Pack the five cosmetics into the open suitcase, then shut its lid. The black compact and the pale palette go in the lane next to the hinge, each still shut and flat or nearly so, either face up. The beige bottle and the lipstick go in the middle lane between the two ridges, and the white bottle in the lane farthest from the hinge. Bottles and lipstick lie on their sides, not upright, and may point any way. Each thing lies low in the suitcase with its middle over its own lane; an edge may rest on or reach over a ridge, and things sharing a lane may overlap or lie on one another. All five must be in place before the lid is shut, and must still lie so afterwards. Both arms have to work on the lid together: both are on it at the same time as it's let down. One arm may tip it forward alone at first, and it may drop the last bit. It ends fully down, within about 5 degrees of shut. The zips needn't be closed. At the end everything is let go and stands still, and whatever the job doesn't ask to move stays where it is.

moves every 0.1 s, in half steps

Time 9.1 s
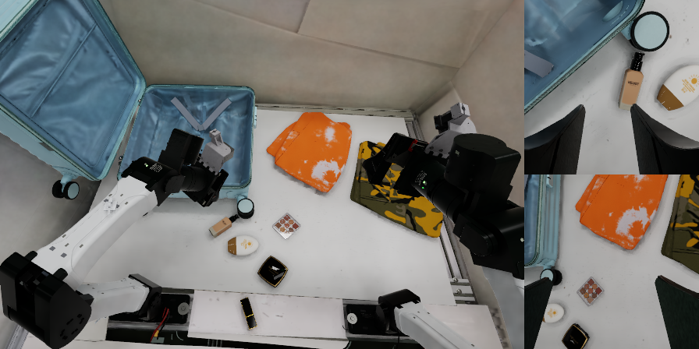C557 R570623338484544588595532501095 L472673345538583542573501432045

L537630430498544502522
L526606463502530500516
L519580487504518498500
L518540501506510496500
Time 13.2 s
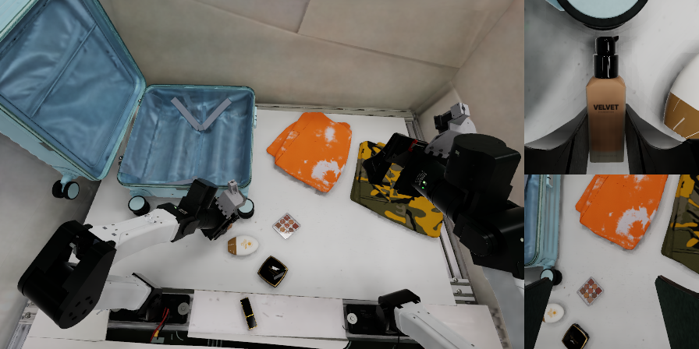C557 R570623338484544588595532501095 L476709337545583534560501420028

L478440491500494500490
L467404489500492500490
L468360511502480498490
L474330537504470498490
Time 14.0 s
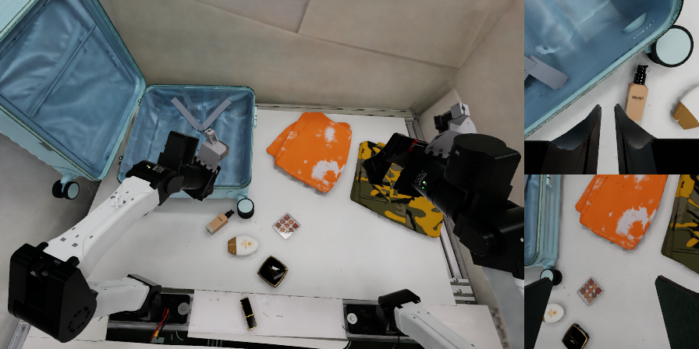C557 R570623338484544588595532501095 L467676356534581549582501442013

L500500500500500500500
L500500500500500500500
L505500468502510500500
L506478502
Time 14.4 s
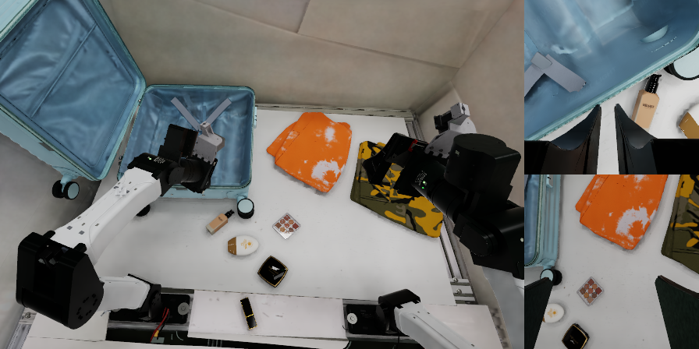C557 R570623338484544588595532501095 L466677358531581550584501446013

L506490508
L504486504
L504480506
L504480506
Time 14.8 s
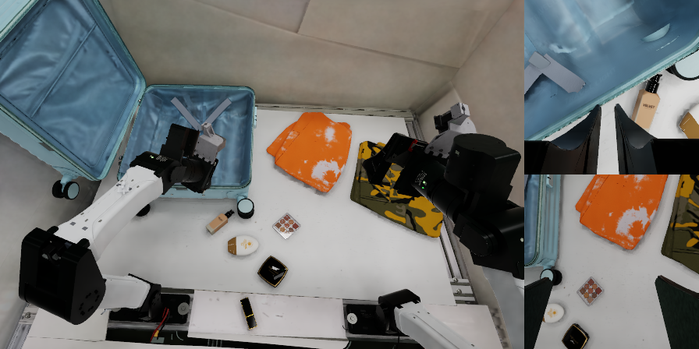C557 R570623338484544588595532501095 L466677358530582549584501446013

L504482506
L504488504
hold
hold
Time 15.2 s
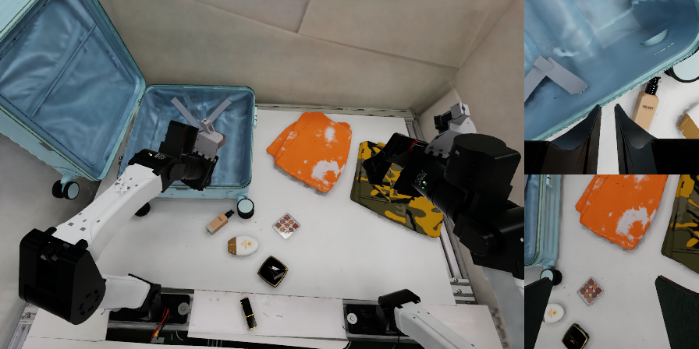C557 R570623338484544588595532501095 L466675359531581550584501446013

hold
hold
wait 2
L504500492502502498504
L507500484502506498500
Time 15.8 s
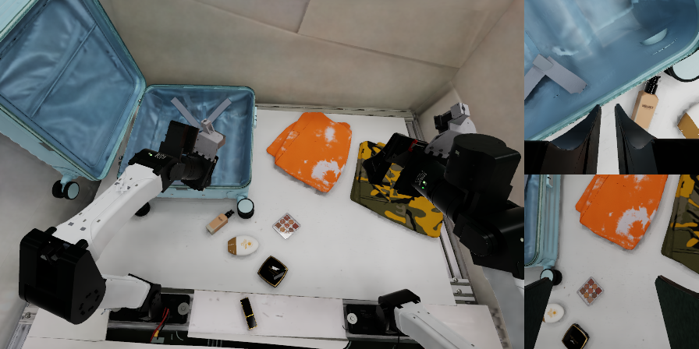C557 R570623338484544588595532501095 L466675359531581549584501446014

L518504455506514496516
L527506429510524494514
L536528406516534489528
L540544404519538485519
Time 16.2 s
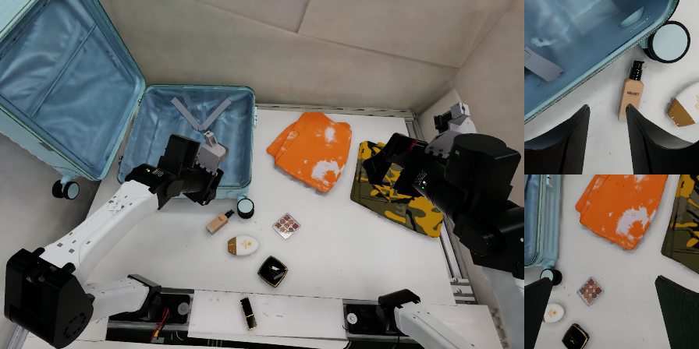C557 R570623338484544588595532501095 L469677349537579549579500439040

L535568432517532487526
L528582461514526489514
L522566493512516491515
L516548505512512493506
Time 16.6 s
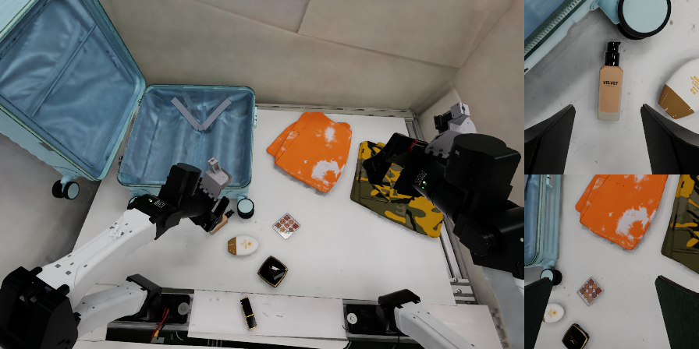C557 R570623338484544588595532501095 L471689341544577547573500432062

L516522509510508494500
L512512507510508496500
L510510502506508496500
L508512496504508498500
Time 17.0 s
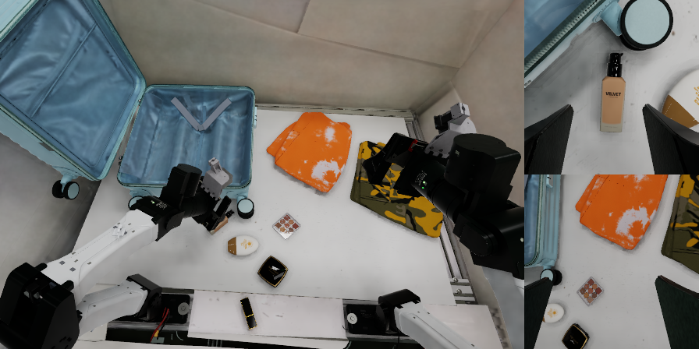C557 R570623338484544588595532501095 L472689343545574549573501432064

L506516492502508498500
L504516490500508500500
L504514490500506500500
L504506496
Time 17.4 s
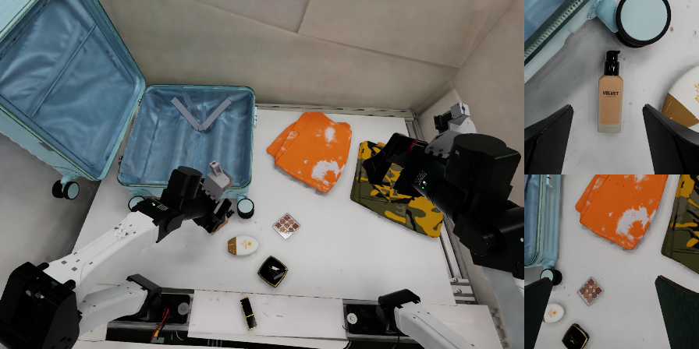C557 R570623338484544588595532501095 L473691342546574548572501430064

hold
hold
hold
hold
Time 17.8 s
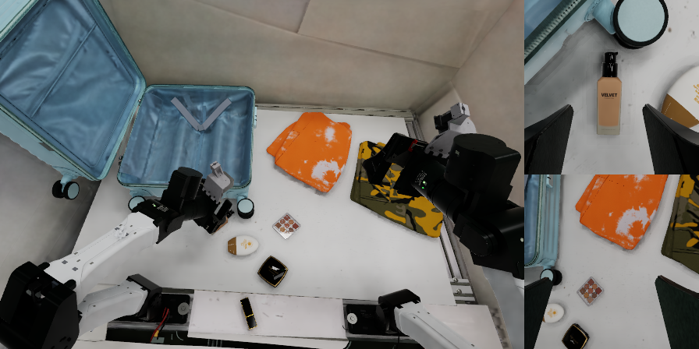C557 R570623338484544588595532501095 L473691342547574548571501429064

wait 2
L498512498
L498524496500502500500
L496550494500504500494
L496568496500506500494
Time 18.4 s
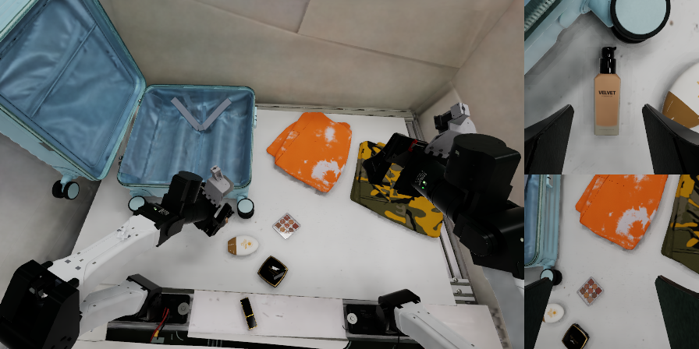C557 R570623338484544588595532501095 L473696340548574547570501428061

L498570502500506500495
L502562508
L505534518508502496500
L505518520510500496500
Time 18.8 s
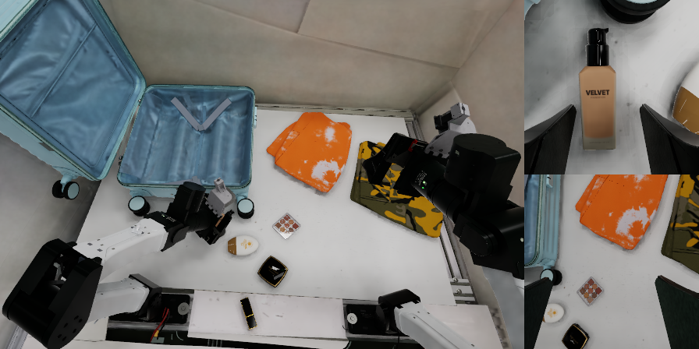C557 R570623338484544588595532501095 L472707338548576543568499426059

L505508520508498496500
L503506516506498496500
L501506512
L496504506
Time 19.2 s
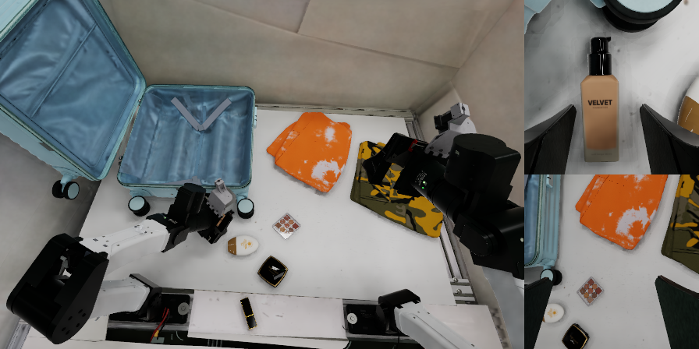C557 R570623338484544588595532501095 L473708340549574545567501426059

L496502506
L496502506
L494502504
L494502504
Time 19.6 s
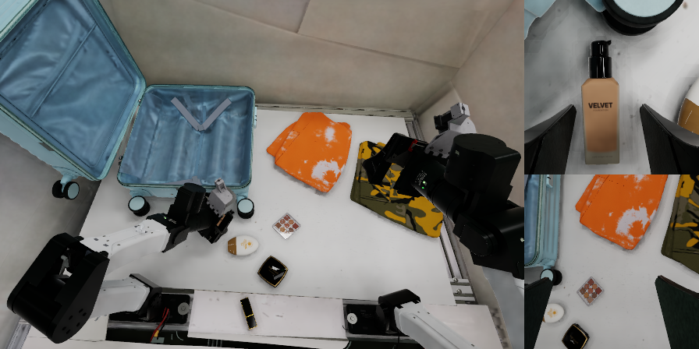C557 R570623338484544588595532501095 L474707340550574546567501426059

L494504502
L494502502
hold
hold
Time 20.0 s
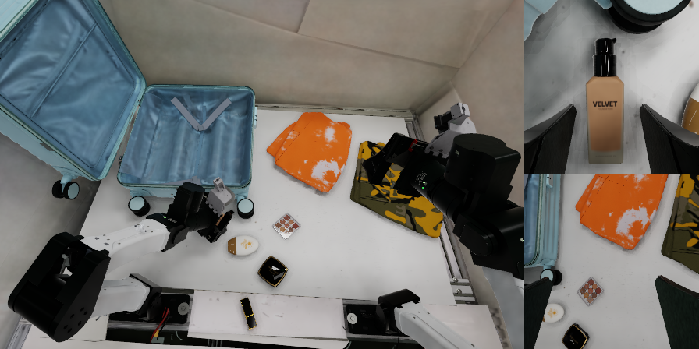C557 R570623338484544588595532501095 L473708341549574546568500427059

hold
hold
L500500500500500502460
L500500500500500502460
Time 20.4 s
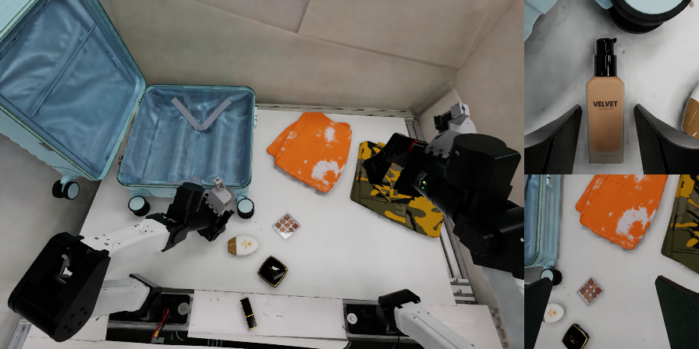C557 R570623338484544588595532501095 L473708341549574546568500427038

L500500500500500502464
L500500500500500500485
L500500500500500500485
L500500500500500500485
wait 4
L496496492
L489490484
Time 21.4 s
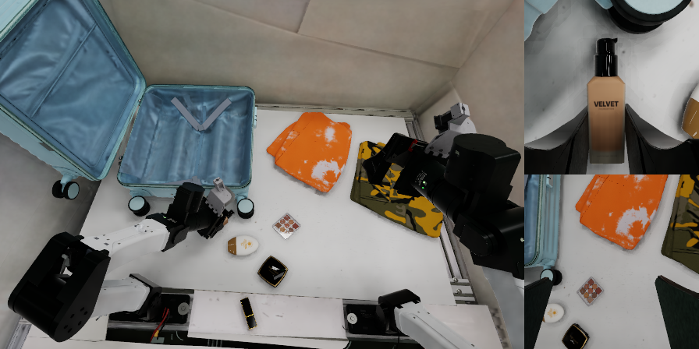C557 R570623338484544588595532501095 L473708340549574546568500427028

L474476467500498502490
L464462454
L458418450502496500490
L458388450
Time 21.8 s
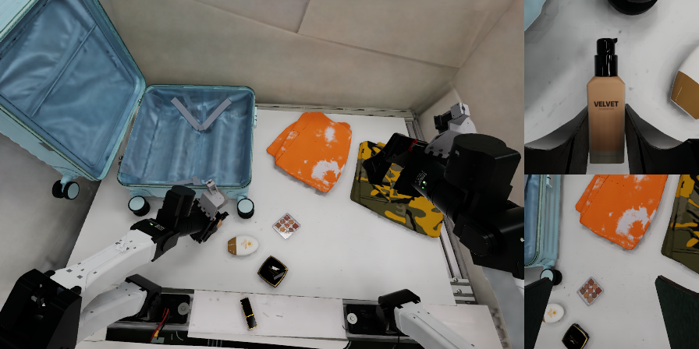C557 R570623338484544588595532501095 L469702336549573548569502427028

L470356459494494502490
L487326477492492500490
L492334510490482500490
L486358535488468503490
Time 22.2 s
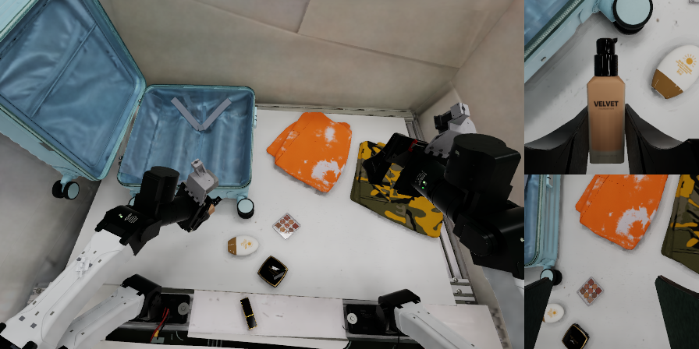C557 R570623338484544588595532501095 L467673336549570553571503430028

L474406585486450503490
L464436630488436503490
L456464668492426502490
L454474686498426500490
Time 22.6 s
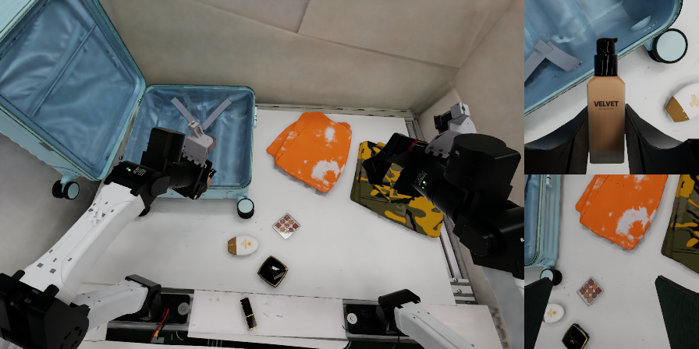C557 R570623338484544588595532501095 L463667353531578554587500450028

L459474696508430500490
L463470708518434497490
L465496706520438497490
L467522698520444497490
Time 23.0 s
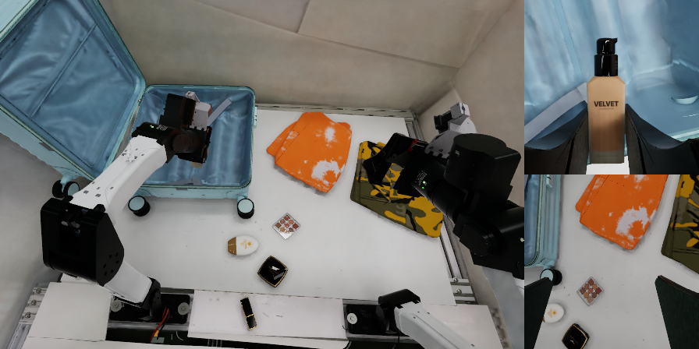C557 R570623338484544588595532501095 L459671381513580559597501476028

L470564668518454497490
L475592645520462497490
L483592613520472497490
L490582595522480497490
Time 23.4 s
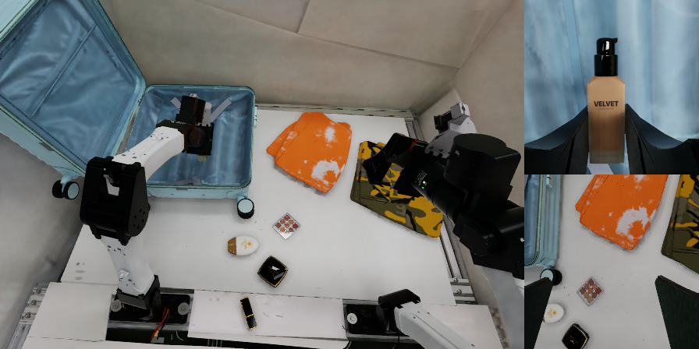C557 R570623338484544588595532501095 L457689397505580559599502489028

L493562566522486497490
L496550546520488497490
L495530532520490497490
L497512530518492497490
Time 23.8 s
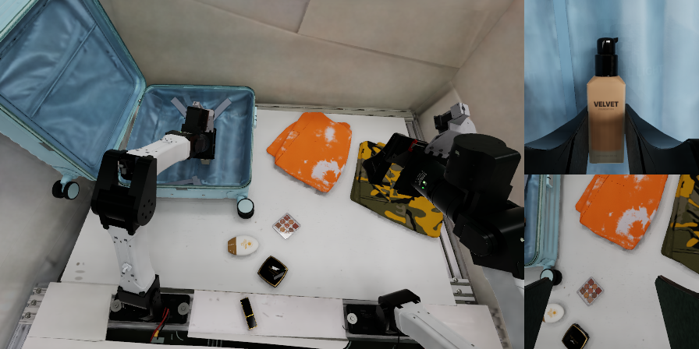C557 R570623338484544588595532501095 L457700403504577564600502492028

L497514518512492499490
L496518510506492500490
L494518504504492500490
L494518500500494500490
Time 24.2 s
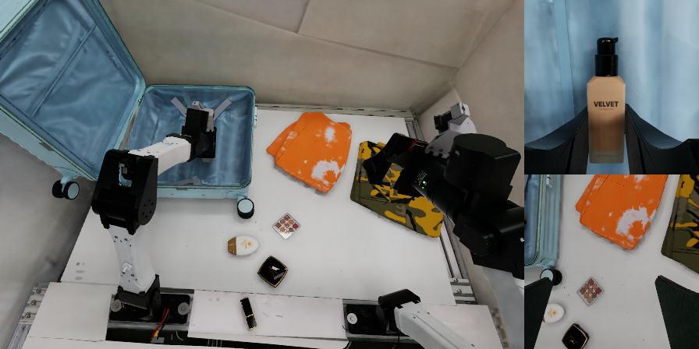C557 R570623338484544588595532501095 L457700405504574567600501492028

L494518498500494500490
L494518496498494502490
L494518496498494502490
L494518494496494502490
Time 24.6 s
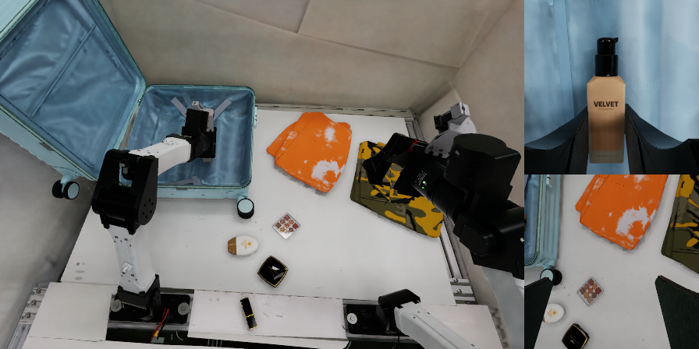C557 R570623338484544588595532501095 L457700405504573568600501493028

L494518494496494502490
L496518492496496500490
L496516490494498502490
L497516488494498502490
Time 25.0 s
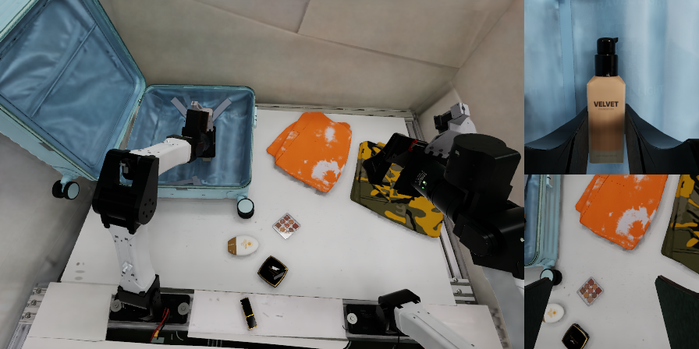C557 R570623338484544588595532501095 L457700406503572570600501495028

L497516488492500502490
L499516488492500500490
L497514488492500500490
L499514488494502500490
L499514488494502502515
L499514488494502502515
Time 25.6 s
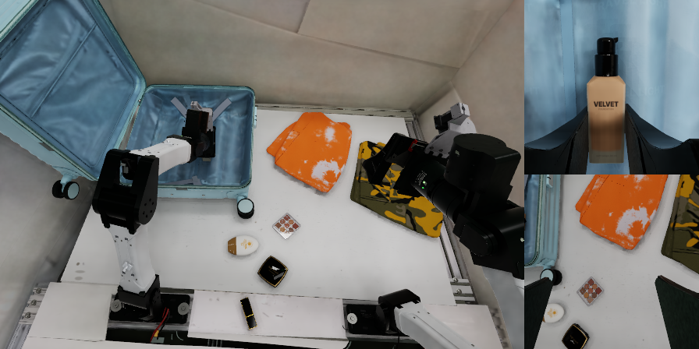C557 R570623338484544588595532501095 L456700406502572570600501496028

L499514488494500502514
L504512490494502500500
L504512490494502498500
L506512490494504498500
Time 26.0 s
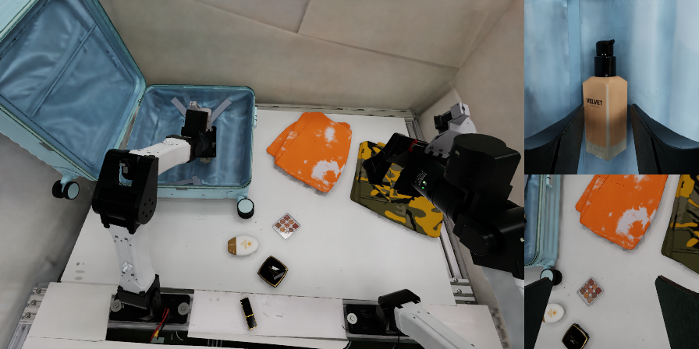C557 R570623338484544588595532501095 L455700406500572569600502497041

L506512490494504500500
L506498490494504500500
L506486490494504500500
L506446490496504498500
L505406488
L504354466
L506302452506506498500
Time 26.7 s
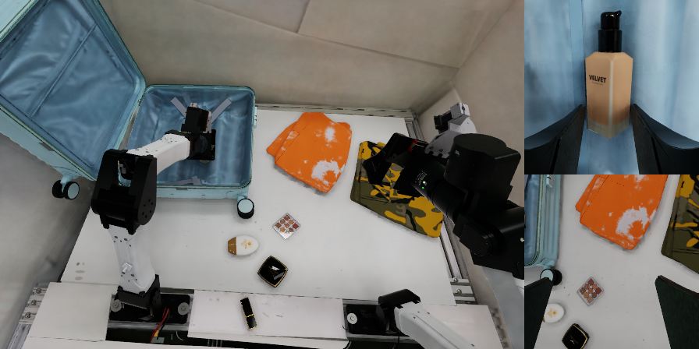C557 R570623338484544588595532501095 L454700399498581559600505497042

L531264441518512493500
L561244441530518491500
L605290425530532489512
L634348406524540489512
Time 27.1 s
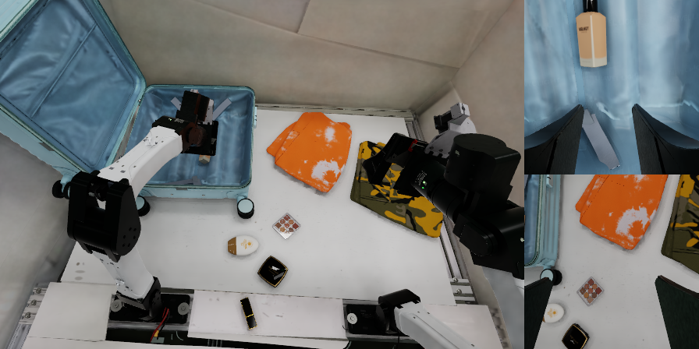C557 R570623338484544588595532501095 L462676386504580560599504487049

L652404399520546491518
L657436397516548491511
L658448399516548489517
L656444407519548485510
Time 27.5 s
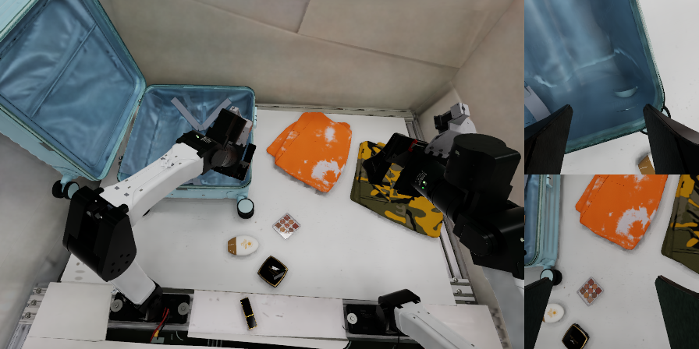C557 R570623338484544588595532501095 L486676367518583553592505460068

L658440411521548481516
L660438413521546479510
L662444419521544475516
L663456421519542475510
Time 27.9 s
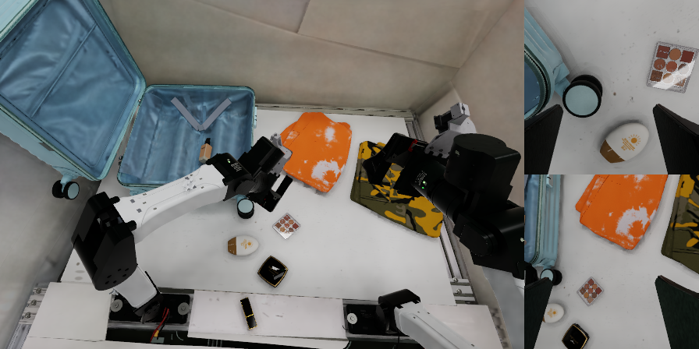C557 R570623338484544588595532501095 L508677348531584544578505437086

L642484446519534473512
L623508466517524473506
L592530494517514471500
L573542511517506471500
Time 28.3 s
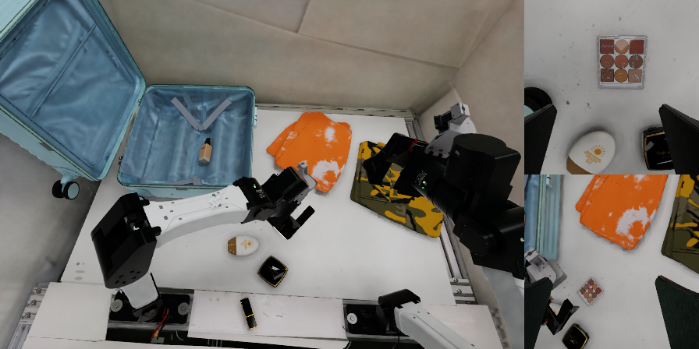C557 R570623338484544588595532501095 L519690337535586538567505426094

L563522523519502469500
L563498529521502467500
L566460533520500463500
L566438533520500463500
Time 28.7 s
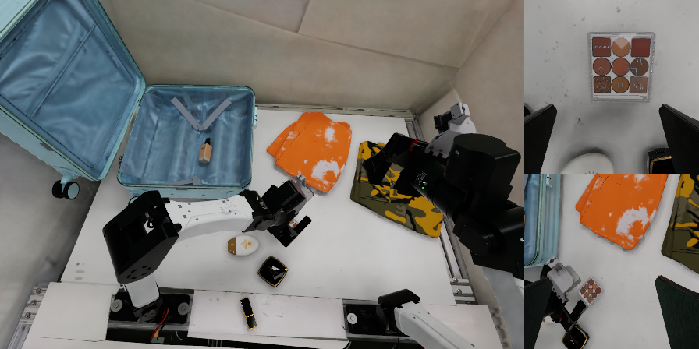C557 R570623338484544588595532501095 L519700337535586538567505426094

L561430531520500465500
L555434528519500469500
L551436526517502471500
L549436524517502473500
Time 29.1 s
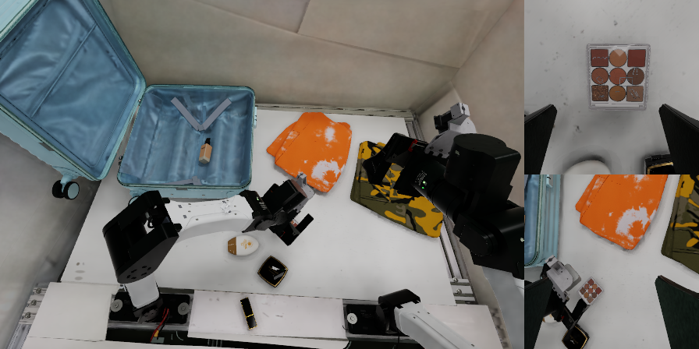C557 R570623338484544588595532501095 L521699338538583540567504426094

L545440522515502473500
L539444518513500477500
L531448517511500481500
L523458513509500486500
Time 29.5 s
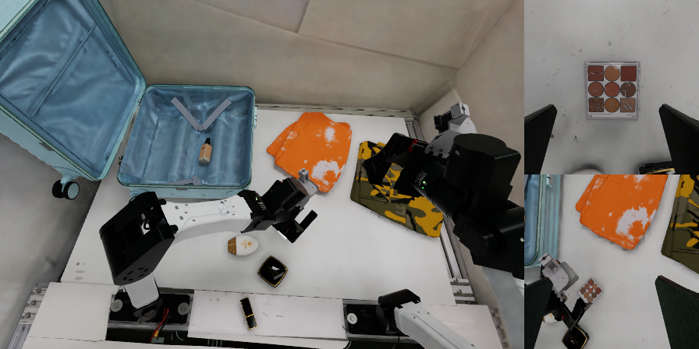C557 R570623338484544588595532501095 L524696340544579543567503426094

L514472509506500492500
L508486506
L504496502
hold
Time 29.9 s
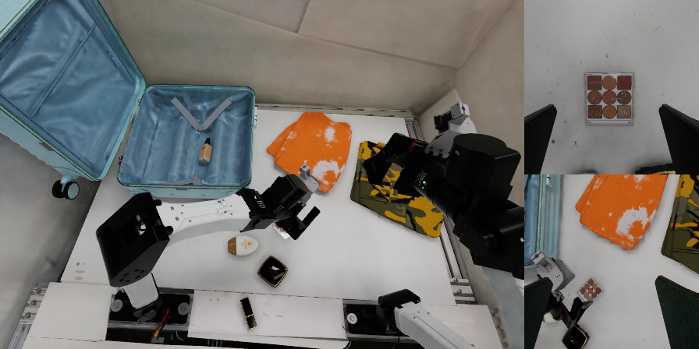C557 R570623338484544588595532501095 L527691341547576545567502426094

L498504498
L496506498
L496506498
L496506498
L496506500
L496506498
L496506498
L496508498
L496506500
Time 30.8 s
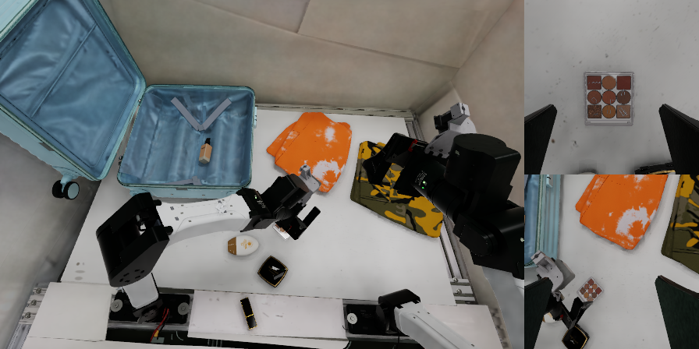C557 R570623338484544588595532501095 L527691341547576545567502426094

L498506500
L498506500
L498504500
L498504500
L498518498
L496530498
L496560496
L494590494
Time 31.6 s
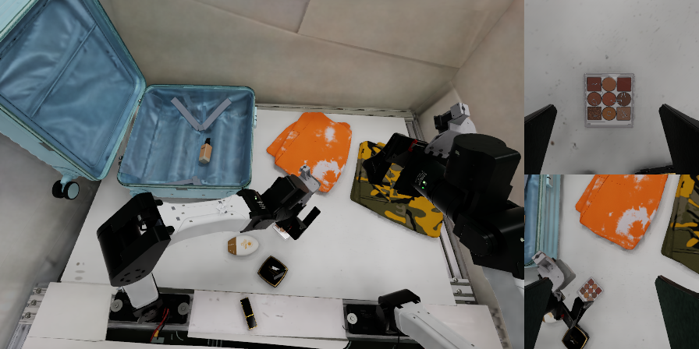C557 R570623338484544588595532501095 L527692341548576545567502426094

L490604492
L494596494
L502562498
L508538502502500494500
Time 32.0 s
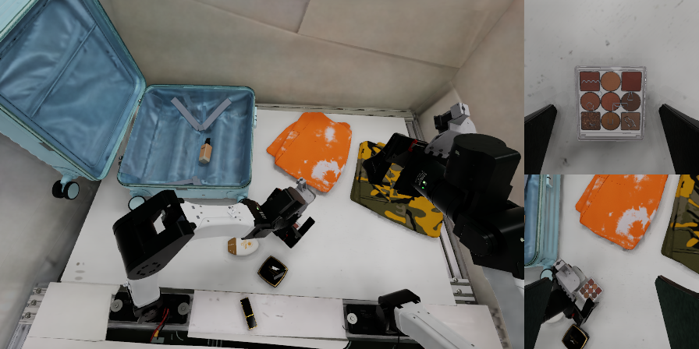C557 R570623338484544588595532501095 L525706340544578543567503426094

L506526502502500494500
L500526498
L496528496
L492528492
